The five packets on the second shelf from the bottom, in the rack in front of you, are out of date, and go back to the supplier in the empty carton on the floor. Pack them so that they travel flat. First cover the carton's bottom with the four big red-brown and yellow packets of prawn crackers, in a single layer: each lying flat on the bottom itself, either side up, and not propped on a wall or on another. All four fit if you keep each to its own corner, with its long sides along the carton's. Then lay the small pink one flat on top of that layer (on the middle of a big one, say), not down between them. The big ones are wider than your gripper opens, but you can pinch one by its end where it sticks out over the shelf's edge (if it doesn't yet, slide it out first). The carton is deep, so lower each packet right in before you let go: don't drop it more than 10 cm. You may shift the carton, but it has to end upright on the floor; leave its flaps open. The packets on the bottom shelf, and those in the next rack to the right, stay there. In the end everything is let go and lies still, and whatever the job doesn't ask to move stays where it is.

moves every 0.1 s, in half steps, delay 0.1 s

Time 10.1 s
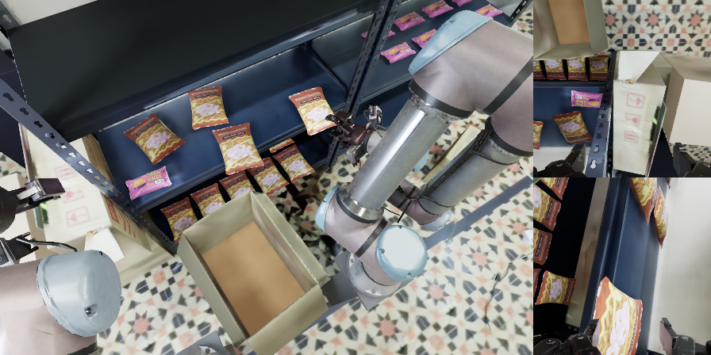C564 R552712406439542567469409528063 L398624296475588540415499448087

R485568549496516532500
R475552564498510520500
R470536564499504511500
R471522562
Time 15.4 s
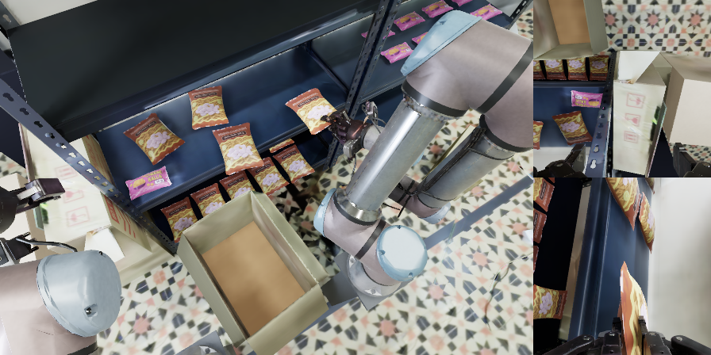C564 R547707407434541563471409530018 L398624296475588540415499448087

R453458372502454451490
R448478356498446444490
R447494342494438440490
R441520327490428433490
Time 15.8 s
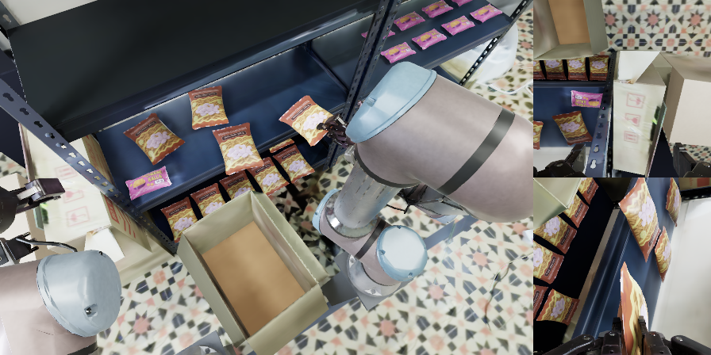C564 R542702393433554551449417522018 L398624296475588540415499448087

R443540319488420430490
R439564310489410428490
R438582307487404427490
R434600306489396433490
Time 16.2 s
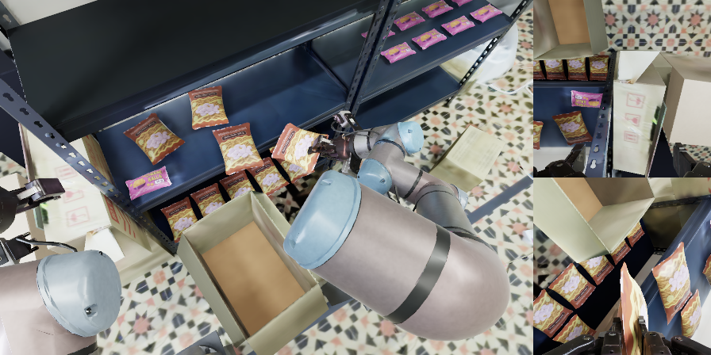C564 R534706372439574528424436505018 L398624296475588540415499448087

R432614306489390437490
R426630308489384444490
R424640309489380449490
R423654313492378457490
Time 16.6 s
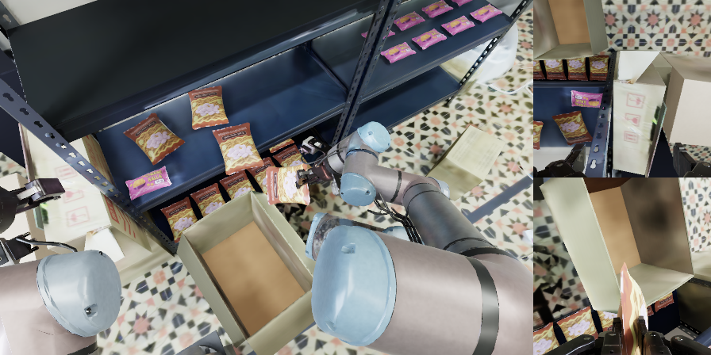C564 R525719349455589499415457470018 L398624296475588540415499448087

R423662313491376461490
R429674321495376468490
R431684324496376473490
R439694335499378477490
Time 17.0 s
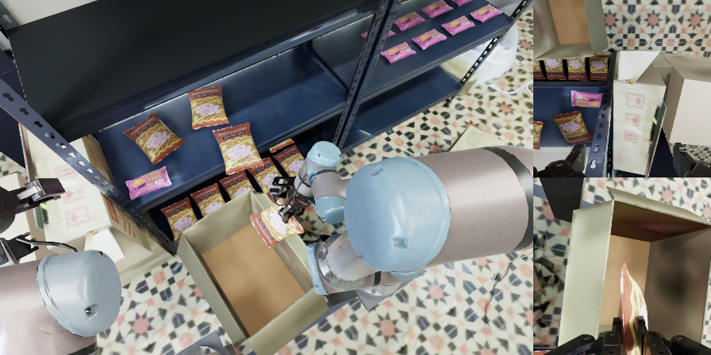C564 R515738327477595478434468432018 L398624296475588540415499448087

R446704343502378480490
R459712357505380482490
R469720367507380483490
R485724385511382483490
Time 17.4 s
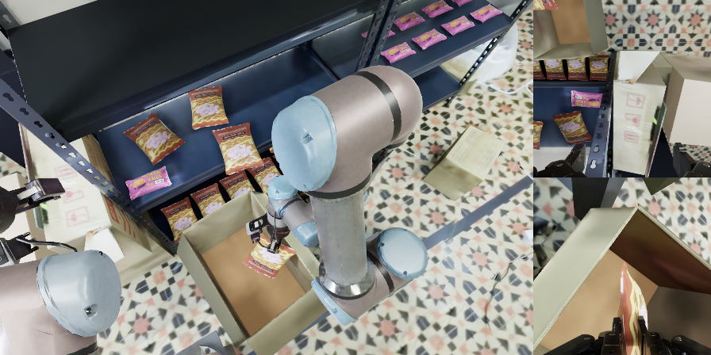C564 R508762309498596472473473408018 L398624296475588540415499448087

R498726399512382482490
R516724420515386481490
R530720436515390476490
R549708456515400472490
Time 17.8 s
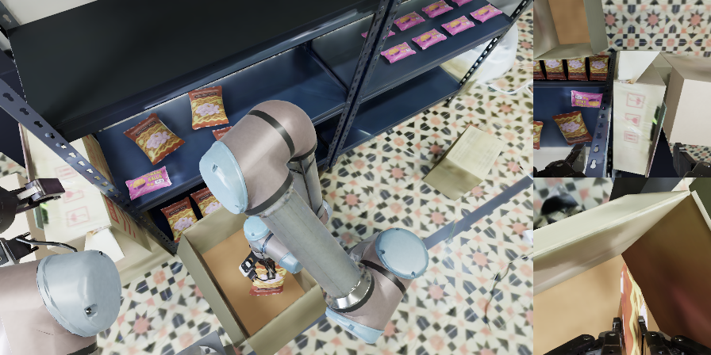C564 R507788296518597481518477404018 L398624296475588540415499448087

R562696470514410469490
R566680483511430472490
R564668491508450477490
R553646499504468484490
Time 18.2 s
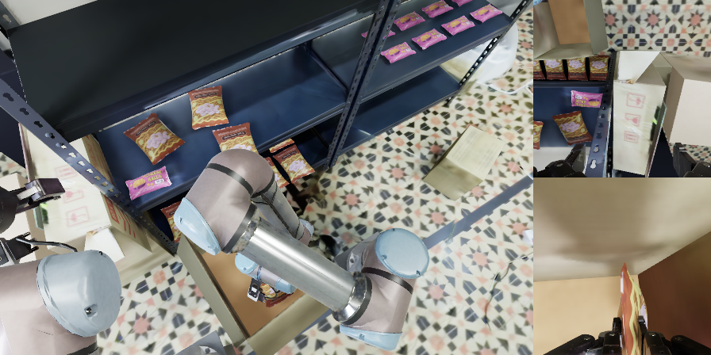C564 R513812292533594496550479416018 L398624296475588540415499448087

R542628502503482490490
R530598503501490494490
R520572502
R513546500501498498540
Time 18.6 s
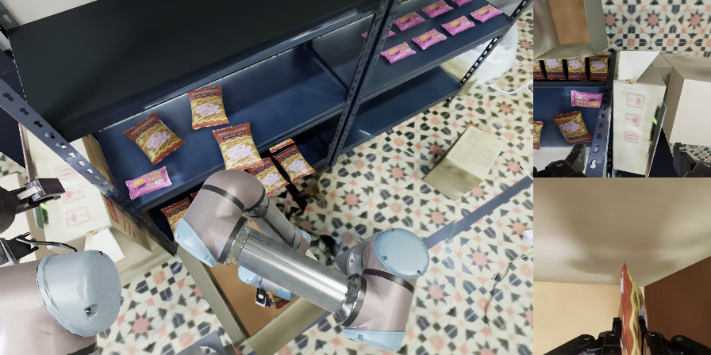C564 R518827292538592501557477421018 L398624296475588540415499448087

R509528500500500500540
R504516500500500500540
R502508501500500500540
R502506501500500500538
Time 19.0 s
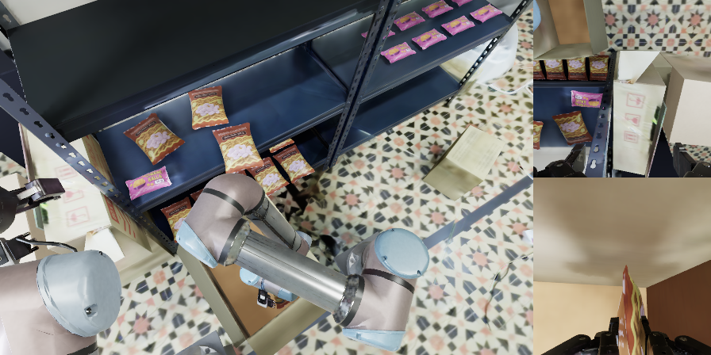C564 R519831292539592501557477422031 L398624296475588540415499448087

R502504501500500500523
R502502501500500500509
hold
hold
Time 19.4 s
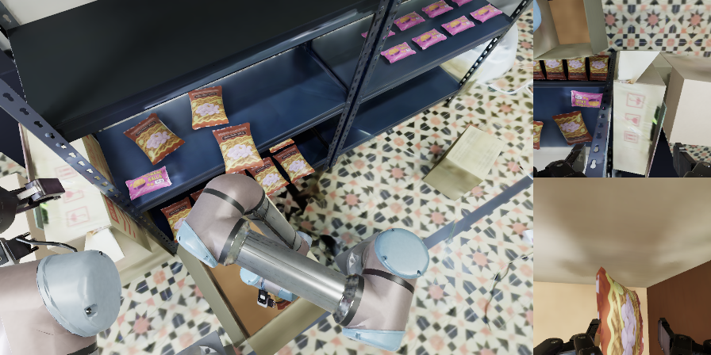C564 R520832292539592501557477422061 L398624296475588540415499448087

hold
hold
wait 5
R493500508498500499525
R487500516497500496525
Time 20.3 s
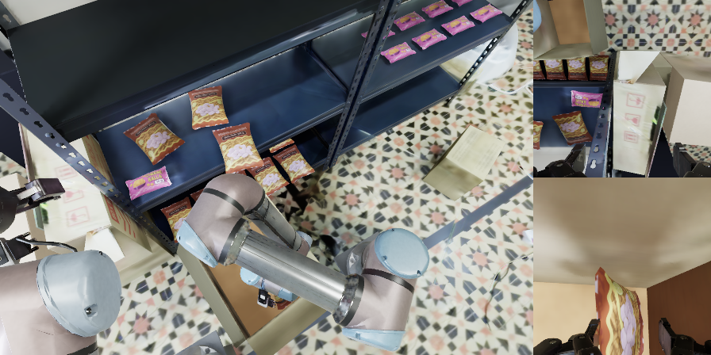C564 R520832292539592501557477422062 L398624296475588540415499448087

R476502532494500494525
R465502547492500493525
R464502549492500493515
R464502549491500495500
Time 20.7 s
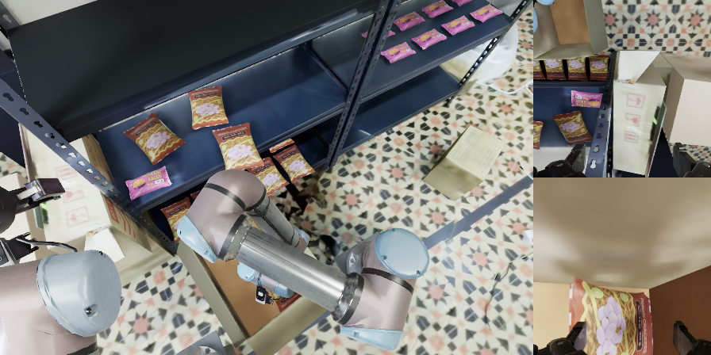C564 R518832295541591499557474422087 L398624296475588540415499448087

R474502536493500496500
R482500525
R488500514
R493500508
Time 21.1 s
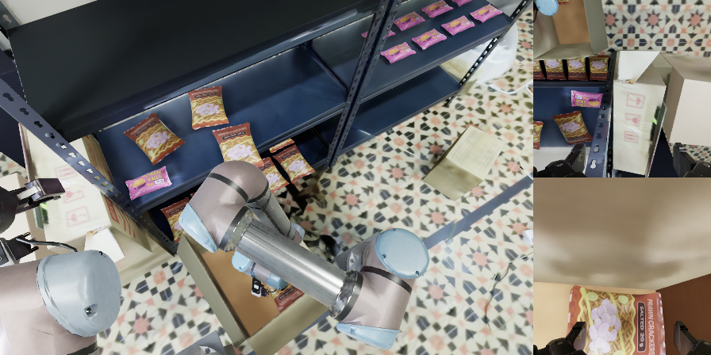C564 R515832299543590496556470423087 L398624296475588540415499448087

R495500504
R496500503
R496500503
hold
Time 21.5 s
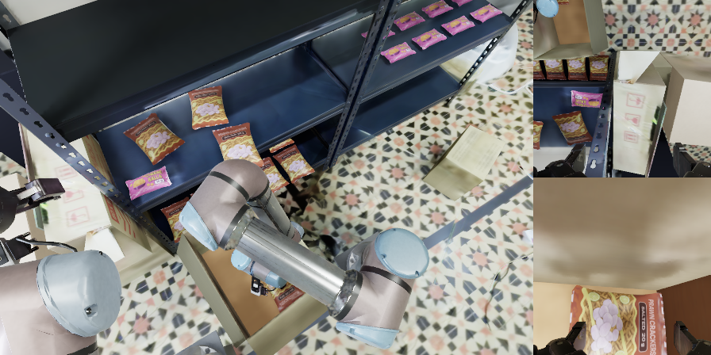C564 R514832300543590496556470423087 L398624296475588540415499448087

hold
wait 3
R497472496500502500500
R495444493497506501500
R497392489495512502500 L511512508504496497500
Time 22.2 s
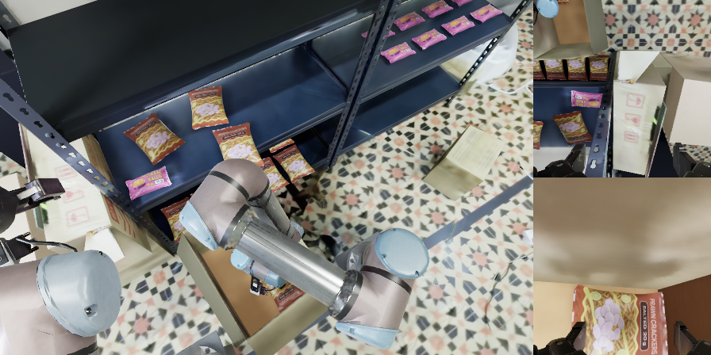C564 R514832300542590495556470423087 L398624296475588540415499448087

R496348486494518503500 L525524518507494495500
R504300488491528504500 L548550537517488489500
R510266490489534503500 L567570552524484486500
R529240497489544503500 L592596570532478479500
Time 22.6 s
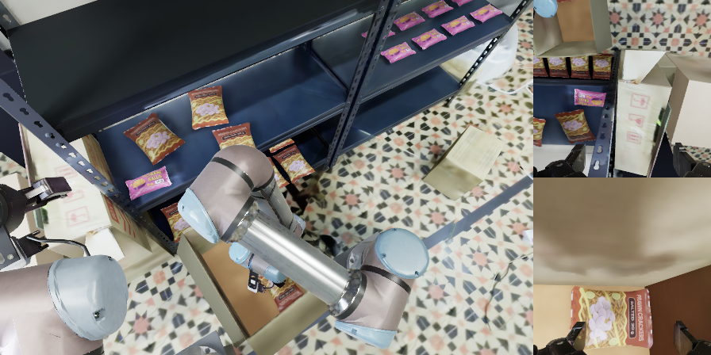C564 R513815299541591490551469420087 L401627298476588542416503446087

R546226504489552503500 L609614584537474474500
R575226520491562500500 L629634597542470468500
R599234531495570497500 L643646606546468466500
R633256549497580494500 L656658611549464460500
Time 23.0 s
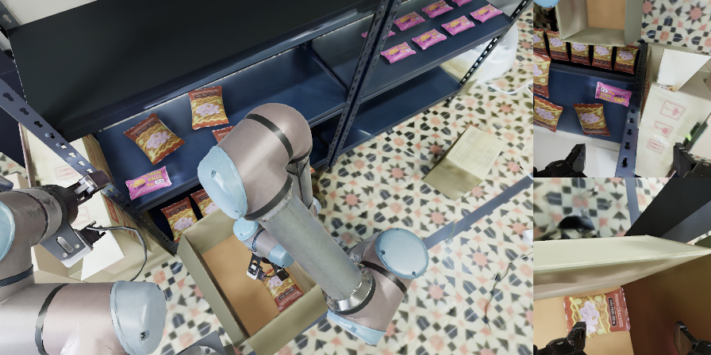C564 R517783301536591479534466413087 L413640308479583552423519439087

R657276559499586488500 L663664615551464460500
R686304573503594486500 L668670614551462457494
R706326582505598482500 L672674611552460455494
R725352589510604481500 L672676606550460454489
